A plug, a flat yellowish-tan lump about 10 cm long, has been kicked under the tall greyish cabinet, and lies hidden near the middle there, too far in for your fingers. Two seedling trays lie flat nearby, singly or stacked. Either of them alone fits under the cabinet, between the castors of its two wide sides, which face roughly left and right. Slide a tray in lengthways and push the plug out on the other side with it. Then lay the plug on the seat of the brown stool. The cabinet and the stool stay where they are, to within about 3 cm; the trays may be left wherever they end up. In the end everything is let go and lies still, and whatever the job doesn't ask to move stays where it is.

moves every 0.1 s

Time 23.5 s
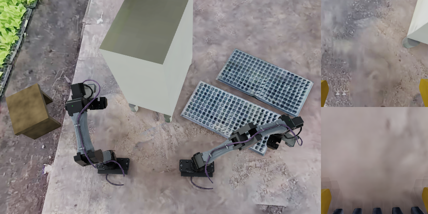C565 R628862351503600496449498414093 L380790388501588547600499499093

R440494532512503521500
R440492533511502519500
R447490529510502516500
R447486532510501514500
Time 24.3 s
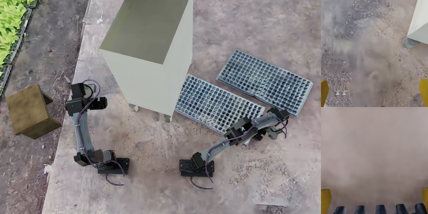C565 R607864366482598506449496414093 L380790388501588547600499499093

R458486528506499508500
R456486531506499506500
R457487533506499504500
R462487528505499503500
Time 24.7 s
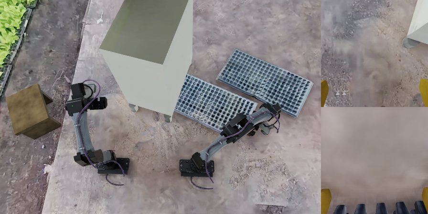C565 R597864374478597507450495413093 L380790388501588547600499499093

R462488531505498503500 L499504508501501500500
R462488532505498502500 L498508516
R466487527505499502500 L497509518501502500500
R463487529505499502500 L496515528502504500500
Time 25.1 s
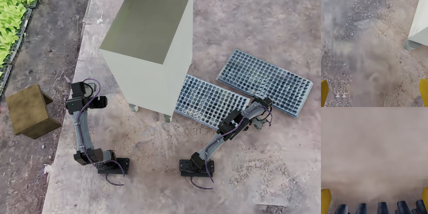C565 R589864382478597506453495412093 L380791391501588547600499499093

R462487530505499502500 L495519536503505500500
R463487528505499502500 L497518537503506499500
R460488530505498503500 L497518542504507499500
R458488530505498503500 L497518544506508499500
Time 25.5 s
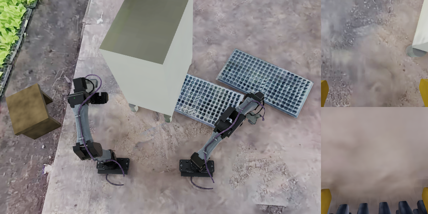C565 R581864390478597506454495411093 L379797401503588547600499495093

R461487527505498503500 L497516540506507499500
R459487527505498503500 L496517541506507499500
R457487528505498503500 L495517543506507499500
R461487525505498503500 L495516540505507499500
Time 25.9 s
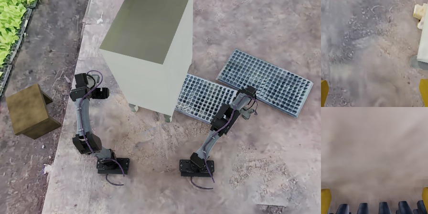C565 R572864398479598505456495410093 L378804412506587549600499490093

R458487526505498504500 L495517541505507499500
R457487526504498504500 L495515543506507499500
R461487524504498504500 L495510541507507499500
R460487525505498503500 L495508544508507499500
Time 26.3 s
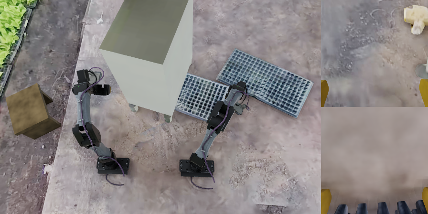C565 R563864404478598504459495409093 L377811421509588547599497486093

R460487527505498503500 L494506547509507499500
R463487526505499503500 L495505543509507500500
R461487528505499503500 L494508544509507499500
R460488530505499504500 L494509545508507499500
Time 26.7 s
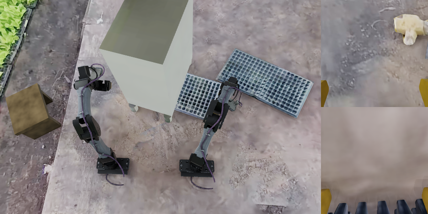C565 R554864409479598504461495408093 L376817432512586550598497482093

R464489528505499504500 L494507543508507499500
R462492527504499504500 L495509544508507499500
R460494526503499504500 L495511544507507499500
R462494524503499505500 L495508541507507499500
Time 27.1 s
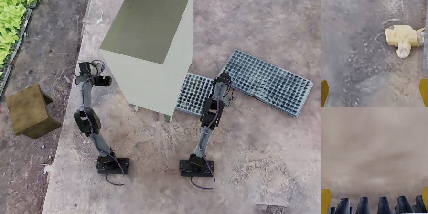C565 R544862418480598505463497407093 L374823445515584552597497477093

R459494525503499505500 L494511543507507499500
R459495522502499505500 L495512540507507499500
R461494521502500505500 L495511539507507499500
R469495515501500505500 L497507528505506499500
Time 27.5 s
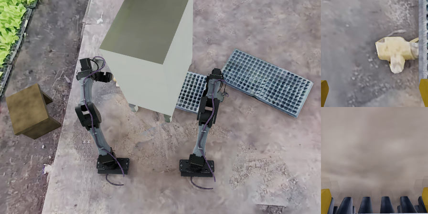C565 R536862424480598506465499406093 L373827455517582554596498473093

R472495511501500505500 L497504524505505499500
R475494509500500505500 L497503521505505499500
R475495509500500505500 L497504521504505499500
R474495509500500505500 L498507519503505498500
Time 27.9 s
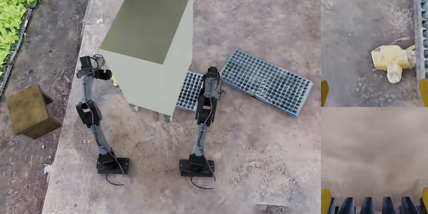C565 R531862428480598507465499406093 L373829462518580557595499470093

R476495506500500505500 L498508515502504498500
R478494505500500505500 L499508511501504498500
R480494505500500505500 L499507510501504498500
R480494505500500505500 L499507510501504498500
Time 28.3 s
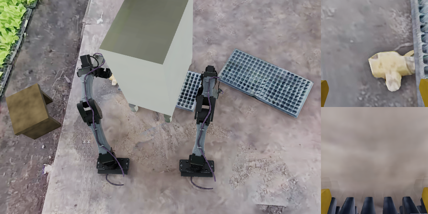C565 R529862430480598507465499406093 L372830466519579558595500468093

R479495505500499505500 L499509509500503498500
R480495503500499505500 L500509505499503498500
R482495502500499505500 L500509502499503498500
R484495501500500505500 L501507500499503498500
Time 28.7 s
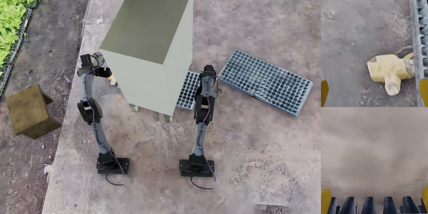C565 R527862431480598507466499406093 L372830468519579558595500468093

R486495501500500505500 L501506500499503498500
R486495501500500505500 L501506500499502498500
R486495501500500505500 L501506500499502498500
R486495501500499505500 L500506500499502498500
R486495501500499505500 L500506500499502498500
R486495501500499505500 L501506500499502498500
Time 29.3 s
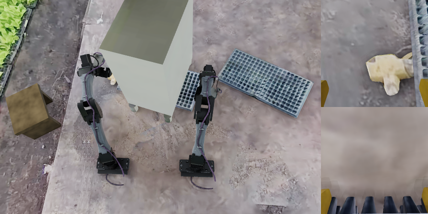C565 R527862431479598507465499406093 L372830468520579558595500468093

R488496500500500505500 L500506500499502498500
R489496500500500504500 L500506500499502498500
R489496500500499504500 L501506500499502498500
R489496500500499504500 L501506500499502498500
R489496499500499504500 L501506500499502498500
R489496500500499504500 L500506500499502498500
R489496500500499504500 L500506500499502498500
R489496500500499504500 L500506500499502498500
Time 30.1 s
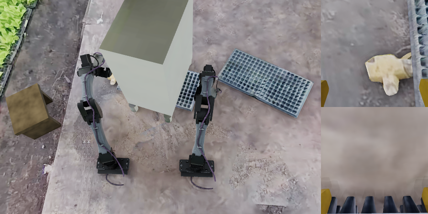C565 R527862431479598507465499406093 L372830468520579558595500468093

R489496499500499504500 L500506500499502498500
R489496500500499504500 L500506500
R490496499500499504500 L500506500
R491496499500499504500 L500506500
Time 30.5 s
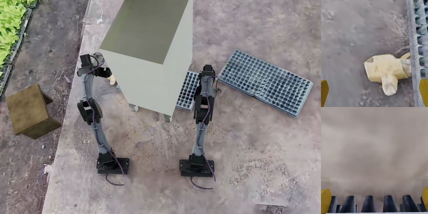C565 R526862431478597507465499406093 L372831468520579558595500467093

R492496499500499503500 L500506500
R492496499500499503500 L500506500
R493496499500499503500 L500506500
R493496499500499503500 L500506500
R493496499500499503500 L500506500
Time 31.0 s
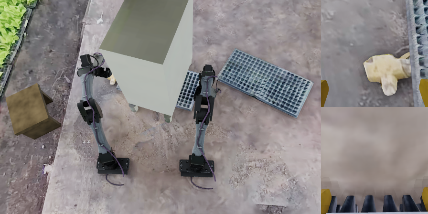C565 R526862431478597507465499406093 L372831468521579558594499467093

R492496499500499503500 L500505500
R493496499500499503500 L501502500
R493497499
R494497499
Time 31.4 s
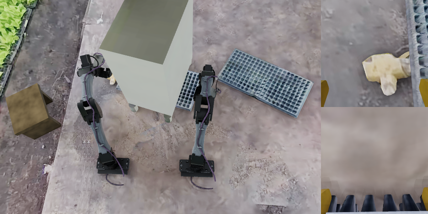C565 R525862431477597507465499406093 L372832467521579558594499467093

R495497499
R495497499
R495497499
R495497499 L500502500
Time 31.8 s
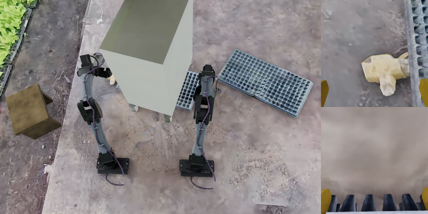C565 R525862431477597507465498406093 L372832468522579558594499466093

R496497499 L499502500
R497497499
R498498499
hold
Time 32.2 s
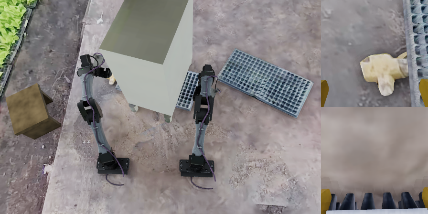C565 R524862431475597507465498406093 L372832468522579557594498466093

hold
hold
hold
R506493498 L498508493501499500474
R511487496 L496515487502497500474
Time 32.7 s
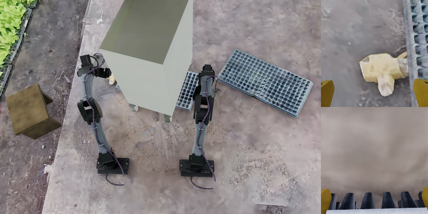C565 R524861431475597506466497406093 L372836466523580555594497466074

R518478494 L493523478504495499486
R525471493 L490509478510494500500
R526470493 L489486489516494502500
R531466492 L487478495520493503500
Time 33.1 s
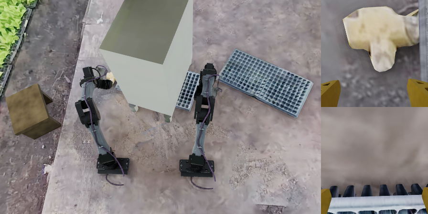C565 R526857430473596504467495406093 L370852454522583551595493470067

R532461491502502498500 L488482494521492502500
R529460493502501497500 L491489492517493501500
R529456491503501497500 L492498495515493501500
R530453489502501497500 L494502500515494501500
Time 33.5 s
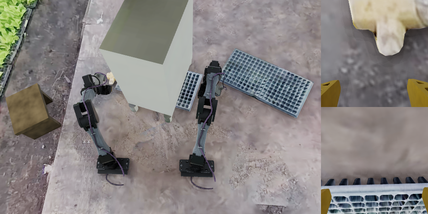C565 R531849429473596505467496406093 L367859449520579558597495474067

R527461488501501497500 L497495502514495501500
R522470490501501497500 L502496508513496501500
R515484489 L506498515512496502500
R512489491 L517498516510497501500
